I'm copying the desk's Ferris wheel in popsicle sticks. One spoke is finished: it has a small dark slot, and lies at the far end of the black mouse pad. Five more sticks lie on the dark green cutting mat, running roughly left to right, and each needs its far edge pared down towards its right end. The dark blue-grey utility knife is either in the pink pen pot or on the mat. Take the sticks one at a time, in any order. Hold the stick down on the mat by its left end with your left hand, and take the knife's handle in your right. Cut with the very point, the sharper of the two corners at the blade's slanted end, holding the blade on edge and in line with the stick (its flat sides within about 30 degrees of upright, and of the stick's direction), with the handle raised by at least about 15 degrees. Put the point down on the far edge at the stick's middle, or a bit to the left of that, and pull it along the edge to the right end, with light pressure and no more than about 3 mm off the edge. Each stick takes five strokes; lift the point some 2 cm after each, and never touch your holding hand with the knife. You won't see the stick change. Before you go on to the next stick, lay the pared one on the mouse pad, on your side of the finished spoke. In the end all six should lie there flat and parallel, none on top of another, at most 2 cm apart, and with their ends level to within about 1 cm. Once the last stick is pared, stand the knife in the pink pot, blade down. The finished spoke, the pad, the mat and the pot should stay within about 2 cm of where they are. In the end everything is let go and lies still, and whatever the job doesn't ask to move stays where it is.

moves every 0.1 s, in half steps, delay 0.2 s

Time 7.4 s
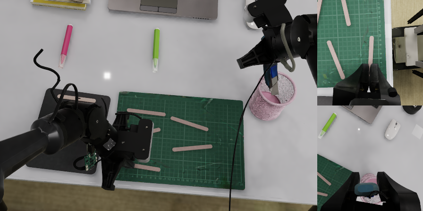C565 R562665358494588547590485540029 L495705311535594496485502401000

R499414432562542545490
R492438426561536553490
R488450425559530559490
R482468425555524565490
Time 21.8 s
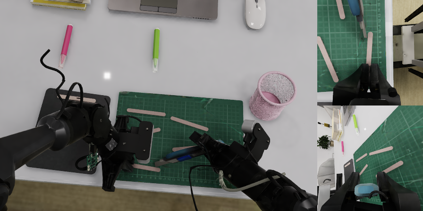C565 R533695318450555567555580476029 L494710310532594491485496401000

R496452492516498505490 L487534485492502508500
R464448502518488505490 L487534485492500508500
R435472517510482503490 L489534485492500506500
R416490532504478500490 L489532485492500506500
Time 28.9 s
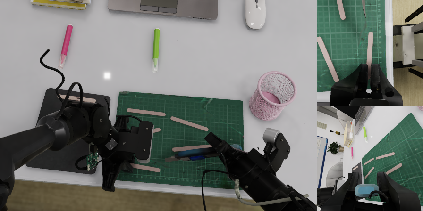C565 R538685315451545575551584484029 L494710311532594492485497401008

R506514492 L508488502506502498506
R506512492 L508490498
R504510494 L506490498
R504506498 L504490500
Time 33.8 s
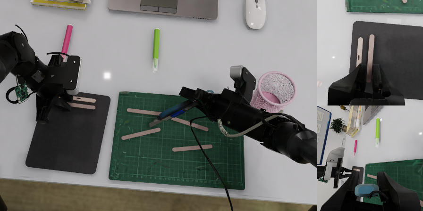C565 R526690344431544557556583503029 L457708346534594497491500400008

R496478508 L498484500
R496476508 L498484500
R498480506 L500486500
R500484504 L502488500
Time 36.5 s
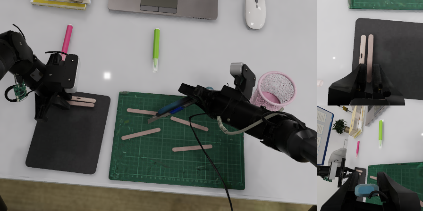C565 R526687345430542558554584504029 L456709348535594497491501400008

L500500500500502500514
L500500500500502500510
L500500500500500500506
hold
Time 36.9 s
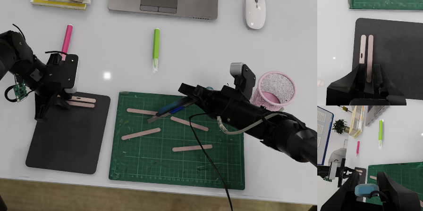C565 R526687345430542558554584504029 L456709348535594497490501400014

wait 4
L500494500
L500488500
L520466491500496500500
L537448480500490500500
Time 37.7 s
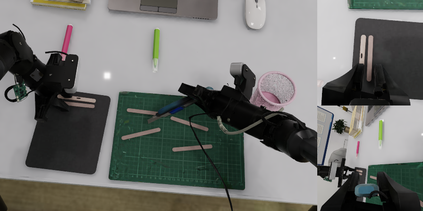C565 R526687345430542558554584504029 L456709348535594497490501401017

L576450456498478498493
L609466436498470498493
L628484427498464498493
L635490433500460498500
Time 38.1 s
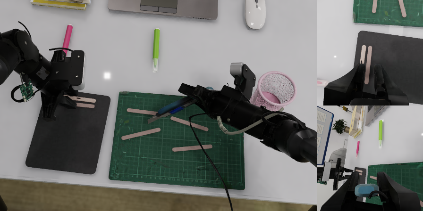C565 R526687345430542558554584504029 L463702345535594501498501400013

L627494439502460498492
L619500446502460498495
L582514466504472500500
L551524481506484500500
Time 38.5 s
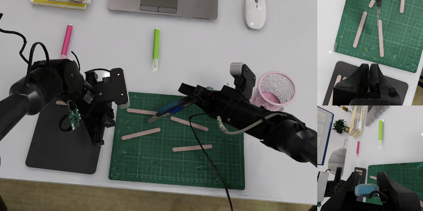C565 R526687345430542558554584504029 L485701332534594505518498402000

L524524497508494500500
L512522503506498502500
L506516506
L504510506
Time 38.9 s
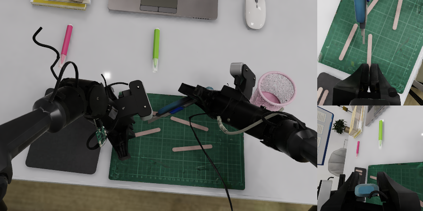C565 R526687345430542558554584504029 L494704327534594508527499404000

L502506508
L502504508506500500500
L502504508506500500500
L502504506
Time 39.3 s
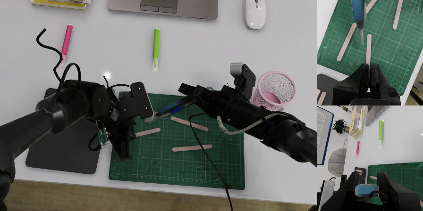C565 R526687345430542558554584504029 L494705327533594508527499404000

L500504504
L500502502
hold
hold
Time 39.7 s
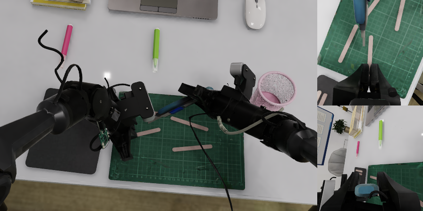C565 R526687345430542558554584504029 L495705328534594510527500404000

hold
R498500500 L498508498498500502500
R496502498 L498516496496500504500
R492506498498498500490 L498520496
R488510499498496498490 L496520496494500504500
R484516499498494498490 L496518496
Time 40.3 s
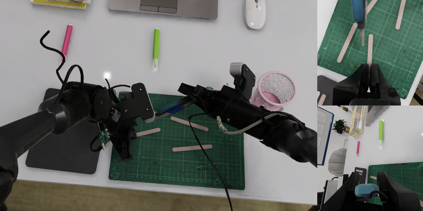C565 R525687345430542558554584504029 L494707328533594509527500404000

R482524497496494498490 L496516496494500502500
R482530497494494496490 L498514496
R482530497494494496490 L498512496496498502500
R486526497494494498490 L494520494494498504500
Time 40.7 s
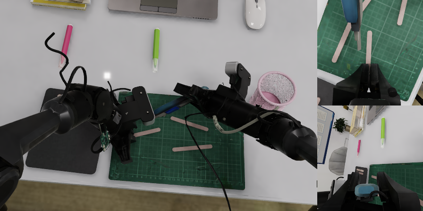C565 R523688345429542556554584505029 L494710327531595507527498404000

R488526497494496496490 L492530490490498505500
R492524496496496496490 L489536487488498507500
R494522496 L487544485488500507500
R498520498 L487542485488500507500
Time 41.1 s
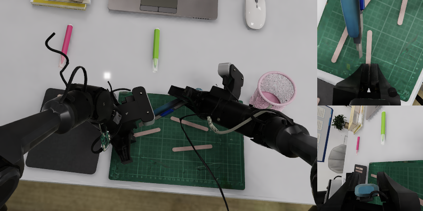C565 R520690344428543554554584504029 L494710327531595507527498404000

R498516498 L487542485488500507500
R500512498 L487542485488498507500
R500510498 L487542485488498507500
R500510500 L487542485488498507500
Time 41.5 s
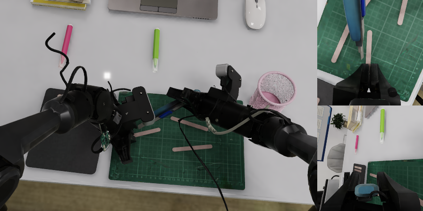C565 R519692344427544553554584504029 L494710327531595507527498404000

R500510500 L487542485488498507500
R500508500 L487542485488498507500
R500504500 L487542485488498507500
R500502500 L487542485488498507500
L487542485488498507500
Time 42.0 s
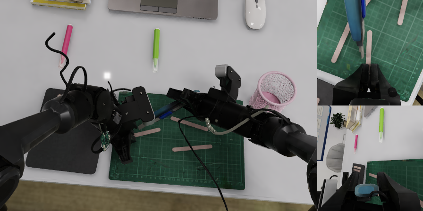C565 R519693344428545552555584504029 L494710327531595507527498404000

R498504498 L487542485488498507500
R496506498498498500490 L487542485488498507500
R496504500 L487542485488498507500
L487542485488498507500
R498506498 L487542485488498507500
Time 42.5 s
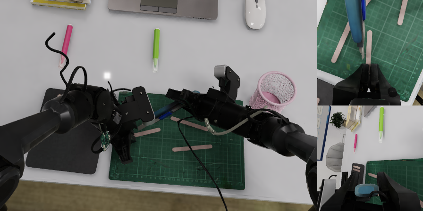C565 R519693344427545552555583504029 L494710327531595507527498404000

R500510498496500500490 L487542485488498507500
R502510494 L487542485488498507500
R504508492496500500490 L487542485488498507500
R511508489494502498490 L487542485488498507500
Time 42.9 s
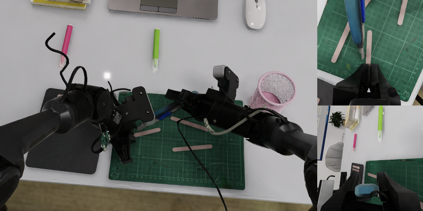C565 R519694344427546552555583504029 L494710327531595507527498404000

R521510487494504498490 L487542485488498507500
R541510488492510498490 L487542485488498507500
R558510491494514498490 L487542485488498507500
R566510495494516498490 L487542485488498507500
R568510497494516498490 L487542485488498507500
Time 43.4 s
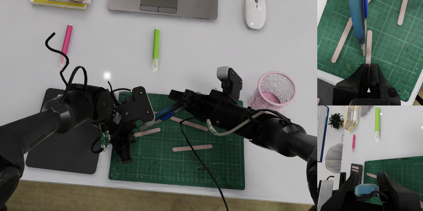C565 R522695344429546553555584500029 L494710327531595507527498404000

R566510499496516496490 L487542485488498507500
R562508499496516496490 L487542485488498507500
R544486498502510498490 L487542485488498507500
R526466497508506498490 L487542485488498507500
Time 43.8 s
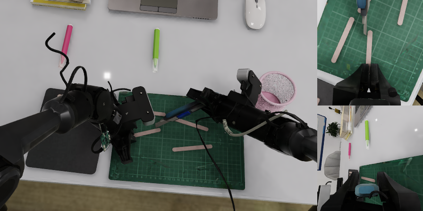C565 R532695345434548559554584493029 L494710327531595507527498404000

R487446489514496499490 L487542485488498507500
R457438482518486501490 L487542485488498507500
R429464480512478501490 L487542485488498507500
R409490485506474502490 L487542485488498507500
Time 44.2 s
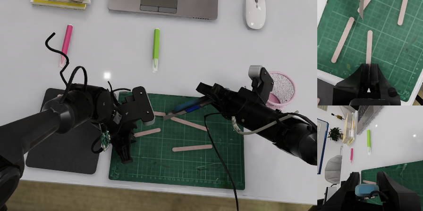C565 R535689346436545563555584496029 L494710327531595507527498404000

R423514492498478500490 L487542485488498507500
R444536497494484500490 L487542485488498507500
R470538500492492500490 L487542485488498507500
R484532501492496500490 L487540485488498507500
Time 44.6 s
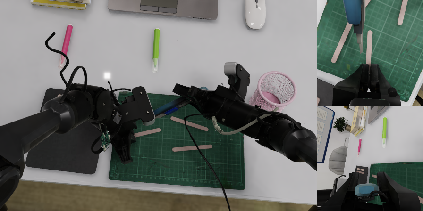C565 R521688344428542556555584506029 L494710327531595507527498404000

R490518503 L487542485488498507500
R494510502498498500490 L487542485488498507500
R496504500 L487542485488498507500
L487542485488498507500
